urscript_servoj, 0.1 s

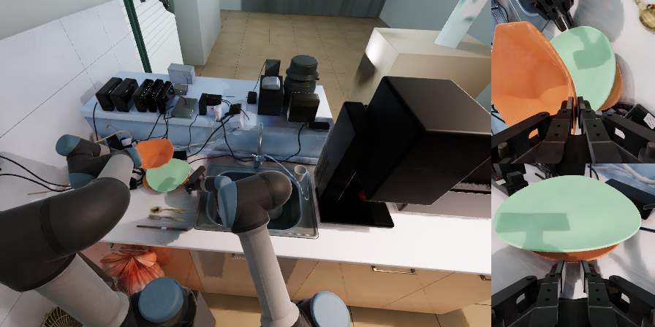R joints -151 -39 98 -199 -61 -22, 548 337 35, 36 75 -56, 90 -44 0, 20. L joints -151 -78 107 -135 -122 152, 507 540 212, 46 -35 -82, -65 49 -57, 5. Camera -122 6 973, 67 3 -74, 8 -100 2
servoj([-2.6402, -0.6845, 1.7116, -3.4757, -1.0689, -0.3773]) # right
rq_move(196) # right
servoj([-2.6316, -1.3562, 1.8653, -2.3482, -2.1244, 2.6553]) # left
rq_move(239) # left

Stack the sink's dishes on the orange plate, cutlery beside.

servoj([-2.6506, -0.7091, 1.7511, -3.4846, -1.0606, -0.3847]) # right
rq_move(255) # left
